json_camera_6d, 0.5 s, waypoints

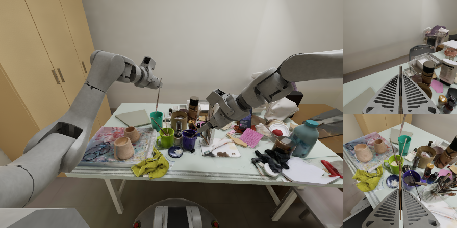R 135 76 646, -43 47 77, 70 -37 61, 5. L -64 -167 801, 32 -2 95, 91 29 -30, 4. Base. Camera 593, -1 -86 -50
{"right": {"position": [0.135, 0.076, 0.646], "rotation": [-0.577, -0.798, 0.172, 0.696, -0.371, 0.615], "gripper": 0.005}, "left": {"position": [-0.064, -0.167, 0.801], "rotation": [0.270, -0.956, -0.117, 0.907, 0.294, -0.303], "gripper": 0.004}, "base": [0.000, 0.000, 0.000]}

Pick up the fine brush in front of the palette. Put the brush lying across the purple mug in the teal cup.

{"right": {"position": [0.105, 0.050, 0.645], "rotation": [-0.510, -0.858, 0.066, 0.697, -0.367, 0.616], "gripper": 0.000}, "left": {"position": [-0.081, -0.150, 0.856], "rotation": [0.207, -0.977, -0.056, 0.940, 0.214, -0.266], "gripper": 0.000}, "base": [0.000, 0.000, 0.000]}
